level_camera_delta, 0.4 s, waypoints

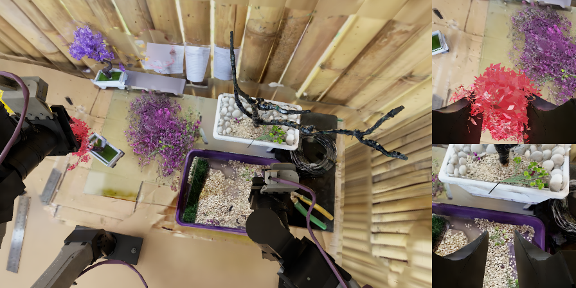R 110 573 88, 0 39 92, 100 0 0, 29. L -335 506 185, -2 63 77, 100 -1 3, 35. Camera 763, -1 96 28, 100 1 0

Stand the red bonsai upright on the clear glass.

R500500500500500500501 L566522467498463501465
